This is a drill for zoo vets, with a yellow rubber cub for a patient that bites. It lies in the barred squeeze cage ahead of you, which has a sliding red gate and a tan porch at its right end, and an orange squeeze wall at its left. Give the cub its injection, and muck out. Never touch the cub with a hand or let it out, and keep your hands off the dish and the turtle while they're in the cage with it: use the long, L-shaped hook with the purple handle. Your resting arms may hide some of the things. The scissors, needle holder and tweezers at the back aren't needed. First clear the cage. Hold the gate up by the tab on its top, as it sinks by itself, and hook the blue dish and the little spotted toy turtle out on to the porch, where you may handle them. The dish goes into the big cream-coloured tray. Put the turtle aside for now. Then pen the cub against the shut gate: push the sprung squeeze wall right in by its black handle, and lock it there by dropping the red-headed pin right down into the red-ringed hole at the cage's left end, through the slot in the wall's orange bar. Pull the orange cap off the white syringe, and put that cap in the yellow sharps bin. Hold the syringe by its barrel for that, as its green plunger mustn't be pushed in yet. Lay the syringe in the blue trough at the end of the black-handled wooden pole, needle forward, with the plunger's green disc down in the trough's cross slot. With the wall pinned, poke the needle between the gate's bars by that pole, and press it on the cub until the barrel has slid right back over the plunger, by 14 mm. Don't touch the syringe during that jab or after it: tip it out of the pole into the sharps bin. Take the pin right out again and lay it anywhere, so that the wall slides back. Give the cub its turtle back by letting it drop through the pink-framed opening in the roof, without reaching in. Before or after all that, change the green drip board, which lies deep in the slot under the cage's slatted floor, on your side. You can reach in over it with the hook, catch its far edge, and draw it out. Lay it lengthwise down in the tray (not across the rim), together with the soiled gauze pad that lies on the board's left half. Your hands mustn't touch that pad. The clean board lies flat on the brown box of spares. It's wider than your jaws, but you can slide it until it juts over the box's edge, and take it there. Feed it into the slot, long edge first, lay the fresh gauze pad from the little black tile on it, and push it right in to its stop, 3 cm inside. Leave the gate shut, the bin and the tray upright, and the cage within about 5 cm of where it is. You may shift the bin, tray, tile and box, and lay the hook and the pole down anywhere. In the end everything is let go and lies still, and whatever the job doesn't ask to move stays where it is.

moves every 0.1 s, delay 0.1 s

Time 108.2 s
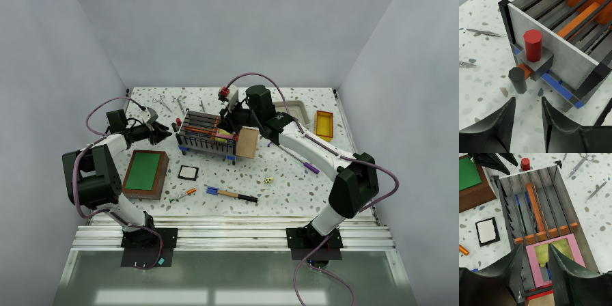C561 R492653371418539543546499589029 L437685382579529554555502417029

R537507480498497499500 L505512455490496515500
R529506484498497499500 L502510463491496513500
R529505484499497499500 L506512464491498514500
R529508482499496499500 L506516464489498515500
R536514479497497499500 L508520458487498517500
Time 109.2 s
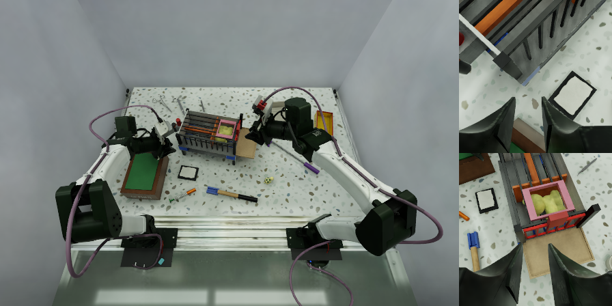C561 R518656360419539544547498588029 L445686361569556546553505415029

R525518482497496499500 L500518465489497515500
R524521480497495499500 L498520465488496516500
R531528477495496499500 L500523459487497517500
R524522481496496499500 L498519466489496514500
R523521481496496500500 L494520466489495515500
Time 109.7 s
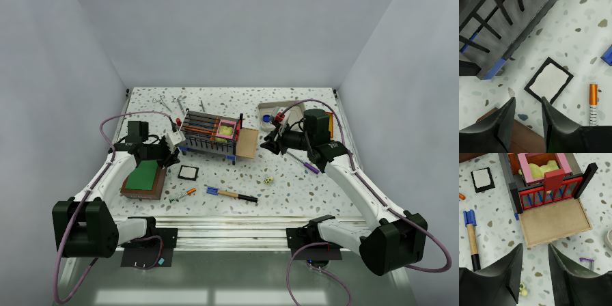C561 R531661354420540545548497588029 L450689351561569539549506413029

R523523478496495500500 L492522465488495516500
R530528475495496500500 L494524459487496517500
R522523479495496500500 L493521465489496514500
R520522477495496501500 L491520466489495515500
R519522475496495501500 L490520466489495516500
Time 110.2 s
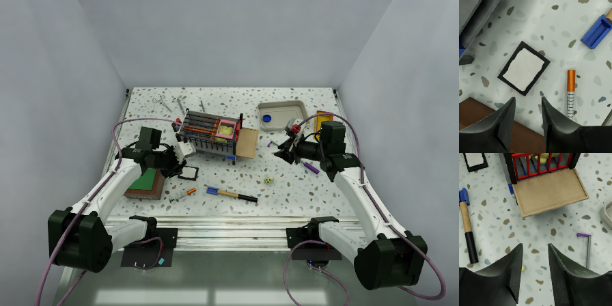C561 R543667349422541547550496587029 L452692340551580530546504411029

R522524473495497502500 L491521464489496516500
R521522475495497502500 L491520466489496515500
R508516480495495503500 L488518469491495515500
R499511485495494503500 L488516473492495514500
R494508489495494504500 L488515475493495513500
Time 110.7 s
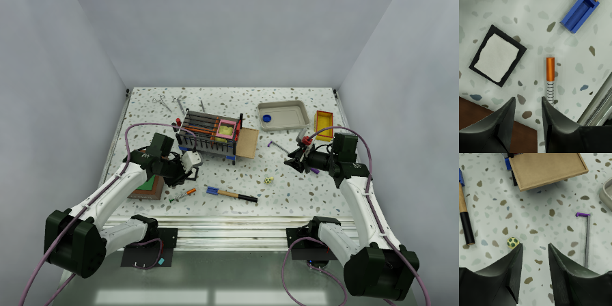C561 R552673343424542549551494586029 L454696331541589521544501410029

R494506491495495504500 L488513478494495512500
R494506492494496504500 L487511481495495511500
R495506493494497504500 L488511482495495510500
R496506494494498503500 L487511483496495510500
R497505496495499503500 L488511483496496509500
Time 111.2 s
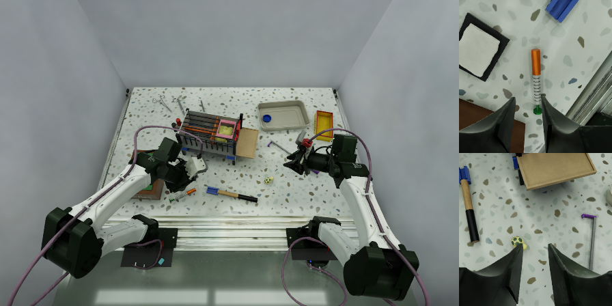C561 R551673341421542545548496587029 L455698325534593516544500410029

R499504498497499502500 L488511484496496509500
R499502499 L487509488497496508500
L487508491498496507500
L487508493499496506500
L487507493499496506500
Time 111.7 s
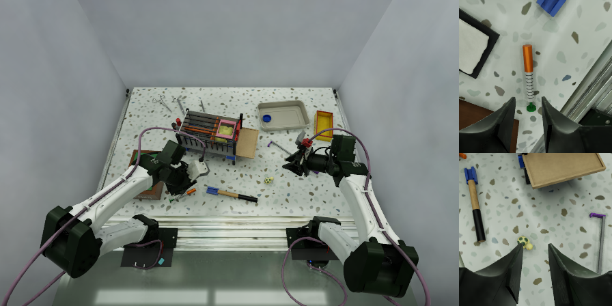C561 R551675340420541543547500588029 L455699323531594514544499410029

L488507493499497506500
L490506495499497505500
L493503497500498503500
L496501499
hold
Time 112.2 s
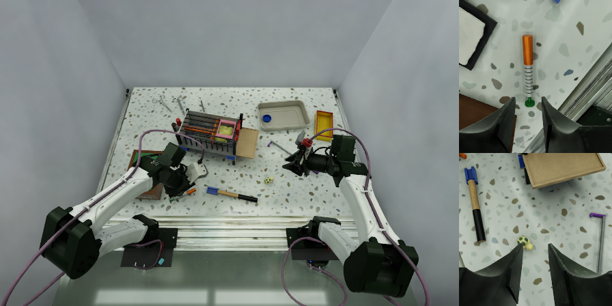C561 R551675340420541543547500588029 L452701321525596514547500412029

hold
hold
hold
L501511501
L502519501
L502522502
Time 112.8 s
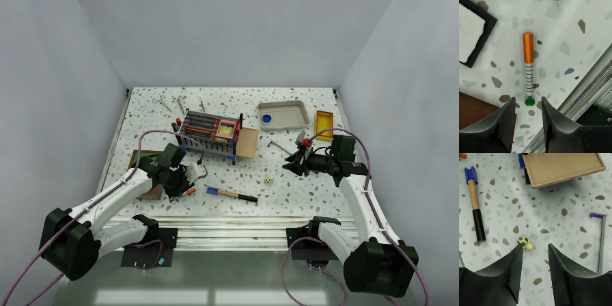C561 R551675340420541543547500588029 L451703320524596513547500412029

L504520505
L506516509503501498500
L507514510503501498500
L506512509503501498500
L506510508502501498500
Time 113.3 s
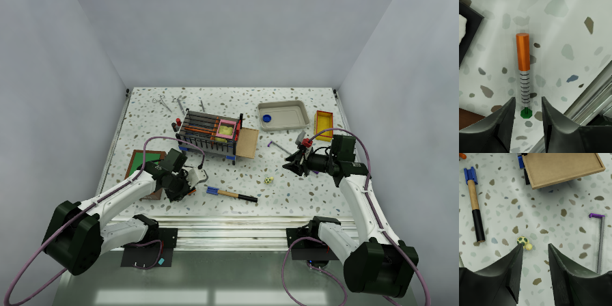C561 R551675341420541543547500588029 L451709319524596512547499412029

L505509507503501498500
L505510507
L505511506
L505509506
L505505506
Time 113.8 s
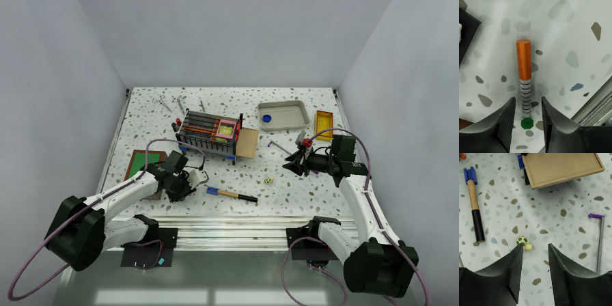C561 R551674341420541543547500588029 L451713320524596512547500412029

L505502506
L504501505
L504501504
L503501503
L503501503
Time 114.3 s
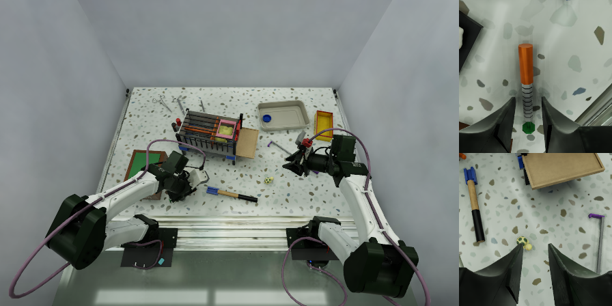C561 R551674341420541543547500588029 L452713321525596514547500412029

L502501502
hold
hold
L501501500500500500485
L501501500500500500485
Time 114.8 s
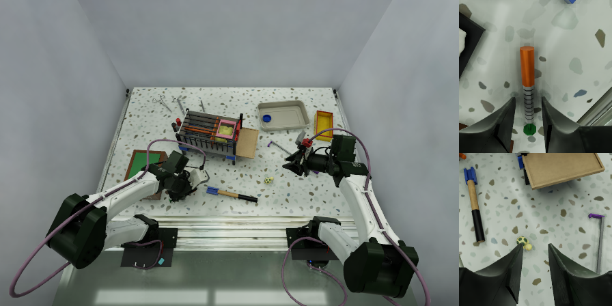C561 R551674341420541543547500588029 L452713321525596514547500412025

L501501501500500500489
hold
hold
hold
L499500502500500500486
L499500502500500500486
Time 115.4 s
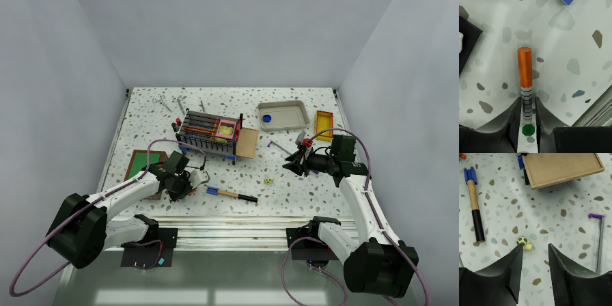C561 R551674341420541543547500588029 L452713321526596513547500412011

L499500502501500500490
L499500502500500500490
L499500502500500500490
L499500502
L499500502
L499500502
L499500502
L499500502
L499500502
L499500502
L499500502
R490500501494499503505 L499485502
R479500501488497506505 L499470502
R480500502488498506500 L499469502
R478498503487498508500 L512463508503501496490
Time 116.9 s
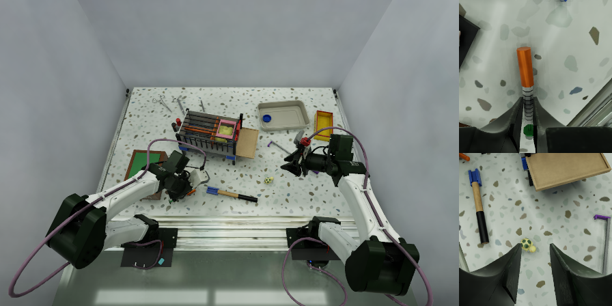C561 R548676340418542539545506589033 L452711320525596512547499412011

R479493506488499508500 L522464511503503492490
R478491507489499509500 L526467510502504491490
R476490507488498509500 L535468513502504488490
R477487509490498510500 L540473514502505486490
R475484509490497510500 L545475514502505484491
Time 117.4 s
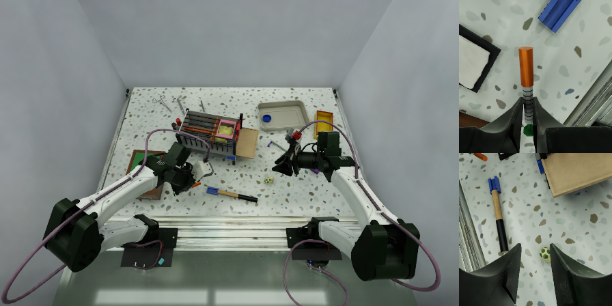C561 R541678340414542530543525587033 L459702325533593516542500409011

R480483509493497509500 L537478513502504486491
R479481508493497510500 L541475518504504484491
R478481507493497511500 L544472521505504482491
R474482507491496511500 L551470523505505480491
R478482506494496510500 L543473520505504483491
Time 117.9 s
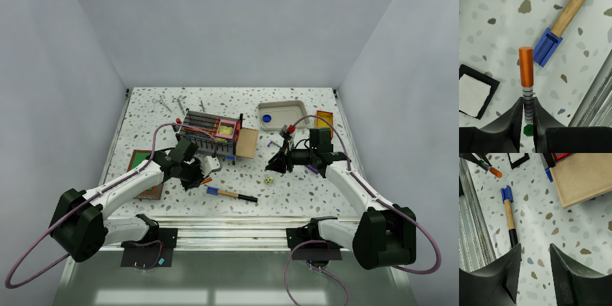C561 R534679341411539523539540583033 L472698329547587514536495407011

R478482507493495510500 L544471520505505482491
R478480507493495511500 L546469521505505482491
R476481507492495511500 L549467522506506481491
R479482506493495510500 L544469520506505482491
R481482506495496509500 L539470518505505483491
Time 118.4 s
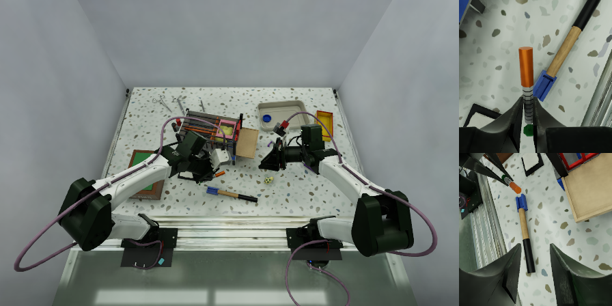C561 R528679341408535517534552578033 L484694334558580513531494405011

R483481506496496509500 L535471516504504485491
R484482506497496508500 L534471516504504486491
R486483506497496508500 L531472515505504486491
R487484506498496507500 L527473512504504487491
R488484505499496506500 L524475511504503489491
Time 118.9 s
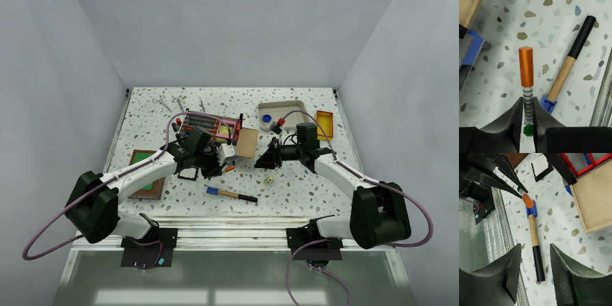C561 R524678342406530513530561573033 L493691337568573512526493404011

R489484505499496506500 L522475511504503490491
R490484505500496506500 L521475511504503490491
R490484505500496506500 L520475511504503490491
R490485505500496505500 L520476511504502490491
R491485504501496505500 L518477509503502491491
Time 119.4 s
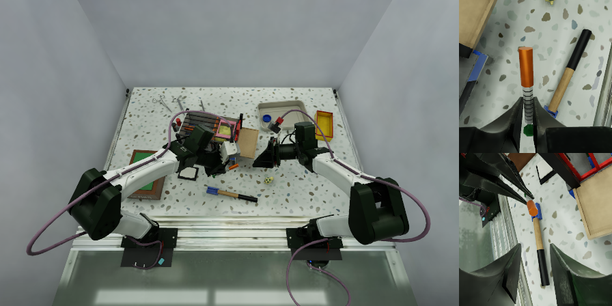C561 R523678342405528511527564571033 L497690339571569512523492403011

R492485504501496504500 L515478508503502492491
R493486504502496504500 L513478507503502493491
R494486504502496503500 L512479507503501494491
R494487504502497503500 L511479507503501494491
R495489503502497503500 L511480507503501494491
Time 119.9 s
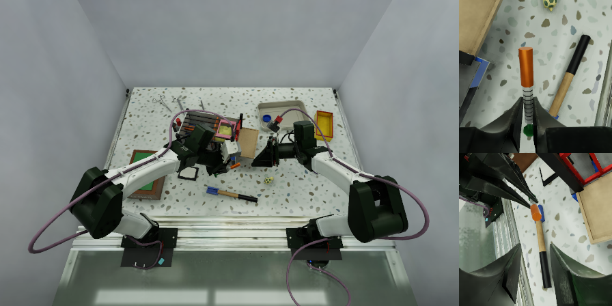C561 R521676343404526510525565572033 L498689339572568512523492403011

R497494500 L509482506503501495491
R499498500 L506489503502501496491
L502495501
hold
hold
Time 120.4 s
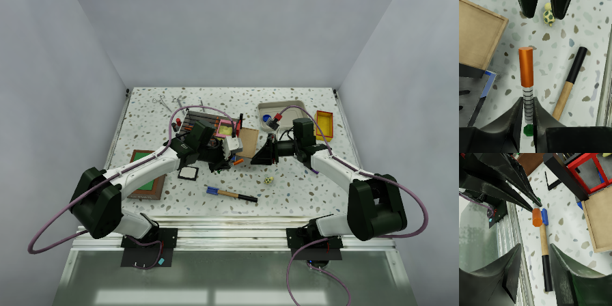C561 R521674343403524508522565573033 L501684341576564512521493402011

hold
hold
R491503501
R483506501500501501500
R483507501
R484511503499504501500
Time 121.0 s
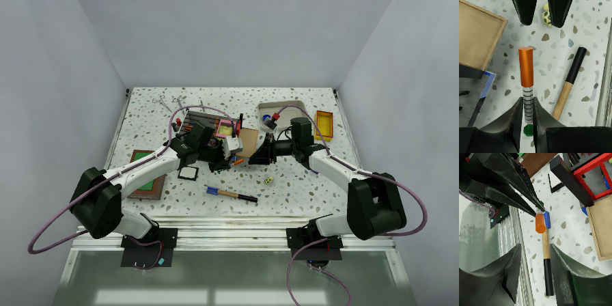C561 R516673343403522505518564575033 L501684341576564512521493402011

R489515503498505500500
R489517502498506499500
R491516502498505498500
R492514502498505498500
R494514503498505498500
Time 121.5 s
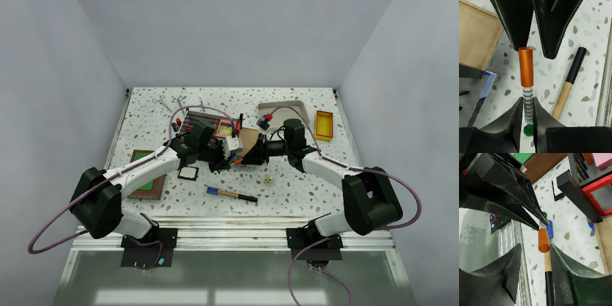C561 R511674343402520505517564575033 L501684341576564512521493402011

R494515502498505498500
R494515502498505497500
R496514501498504497500
R499514501497504497500
R501513501497504497500
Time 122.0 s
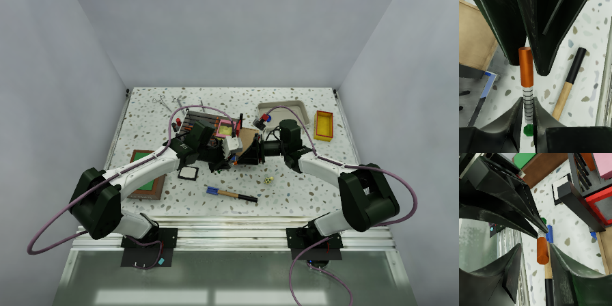C561 R508675344402520506517564575033 L501684341576564512521494402011

R502512502498505497500
R502511501498504498500
R502511501499504498500
R502510500498503498500
R502509499498503498500
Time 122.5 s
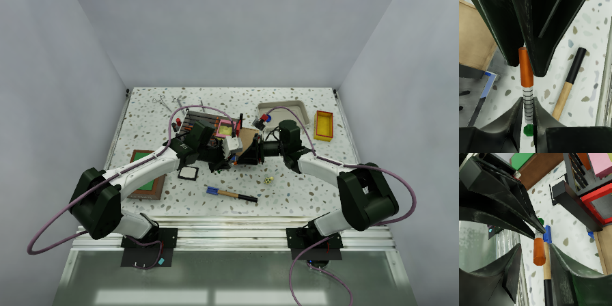C561 R508677344403521508520565573033 L501684341576564512521494402011

R501505500
R501503499
hold
hold
hold
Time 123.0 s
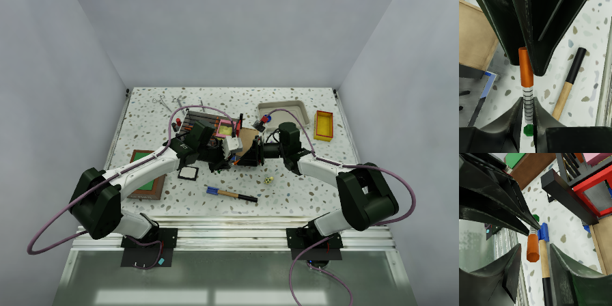C561 R509678344403522510522566572033 L501684341576564512521494402011

hold
R500498499
R500497499501499500500
R500497499
R500497499
R500497499
R500497499
R500497499
R500497499
R500497499
R499496500
R499496500
R499495501
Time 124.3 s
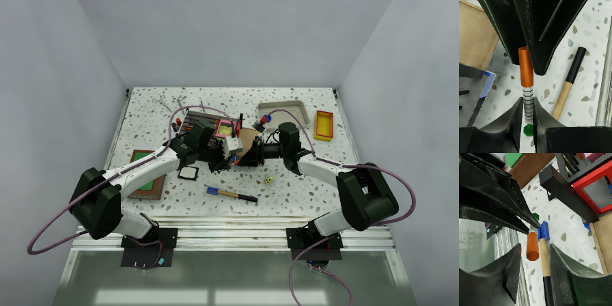C561 R509679344403523509523566571033 L501684341576564512521494402011

R499495501
R499496501
R499496501
R499497501
R499497501
R499498501
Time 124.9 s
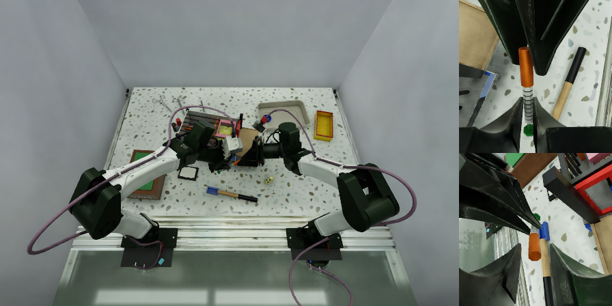C561 R509678344403523509523566572033 L501684341576564512521494402011

R500498501
hold
hold
hold
hold
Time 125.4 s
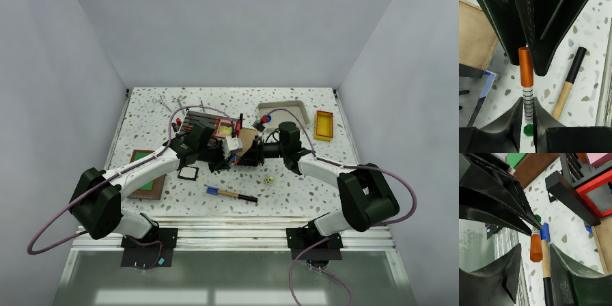C561 R508678344403522509522565572033 L501684341576564512521494402011

hold
R500500500500500500483
R500500501500500500483
R500500501500500500486
hold
hold
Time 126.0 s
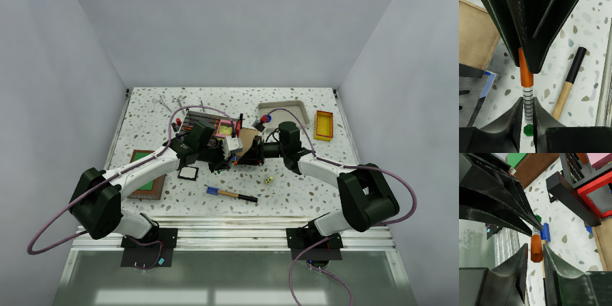C561 R508677344403522509522565573017 L501684341576564512521494402011

hold
hold
R500502500500500500483
R501502500500500500483
R500502500500500500488
R500502500500500500488
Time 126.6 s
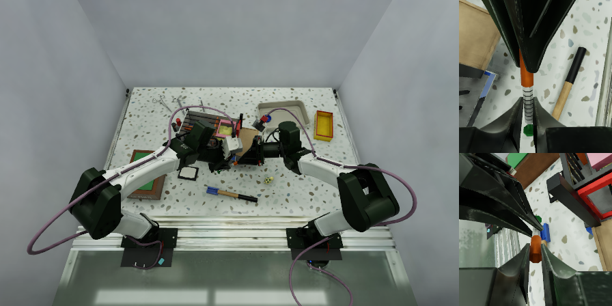C561 R508677344403522509521565573013 L501684341576564512521494402011

R500502500500500500488
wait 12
R501502499
hold
hold
R500501498
R500501498
R500501499
hold
hold
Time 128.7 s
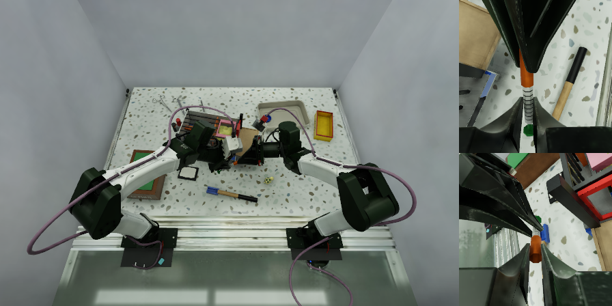C561 R508677344403522509521564574013 L501684341576564513521494403011

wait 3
R506499501
R510496503499501500490
R514494503
R516492503
R521489505
R524486508499502498490 L498502501
R526484509499502498490 L498501501
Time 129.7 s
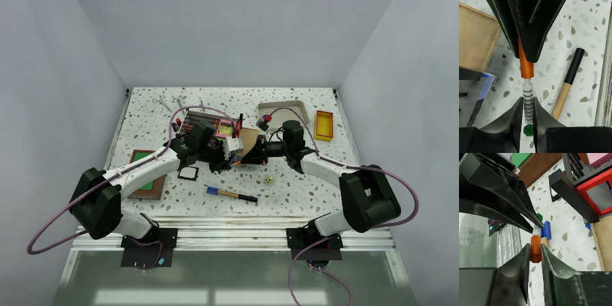C561 R513675344402520507519565574013 L502684340576563511520493402011

R526484509499502497490
R519488506499502497490
R513491504500503498490 L497502500
R507492502 L497502500
R502490500 L498501500
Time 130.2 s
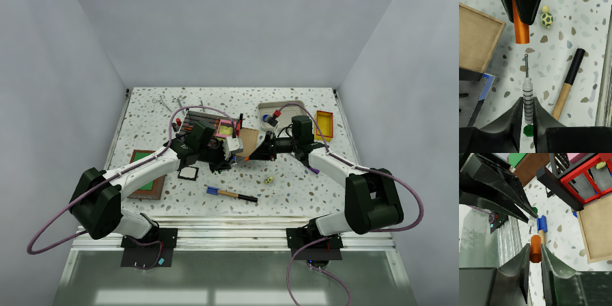C561 R519674346403522509521567571013 L502684340576563512520494402011

R501489501
R501490501
R501490501
R501492503
R500494504
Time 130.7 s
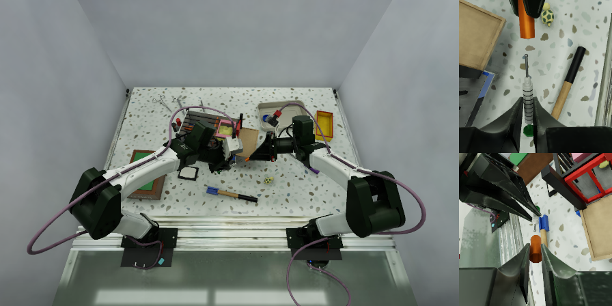C561 R519672346403522509521566572013 L501684340576564512521494402011

R500497504
R501499503
R501501502
hold
hold
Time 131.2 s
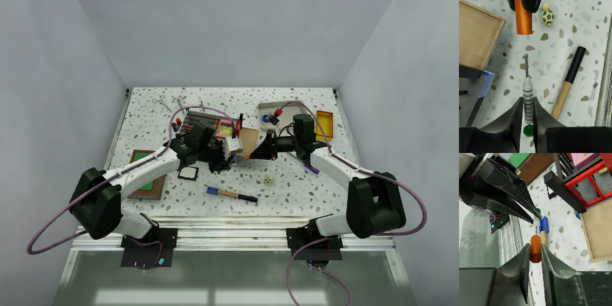C561 R519671346403522509522565573013 L501684340576564512521494402011

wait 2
R512501509501503498490
R525500518502505496490
R535501523502507494490
R537507524501508493490
R535517520498508491490
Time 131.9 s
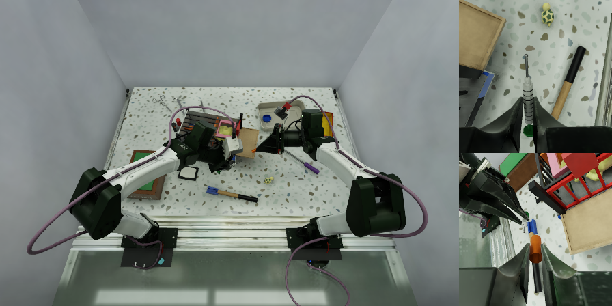C561 R527668353405524518529560575013 L501684340576564512521494402011

R535524519496508491490
R524522513496506492490
R525519515497506492490
R527518516498506492490
R533517522499508491490
